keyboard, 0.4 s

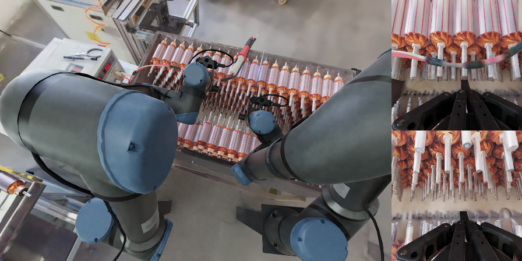R 233 825 362, 13 89 43, 96 0 -29, 0. L 17 738 484, 12 90 43, 96 0 -29, 0. Camera 862, -4 94 35, 100 4 0

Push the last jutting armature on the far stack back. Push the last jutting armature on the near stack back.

R> d6 r64 s17 z42 L> a24 r42 s39 z42
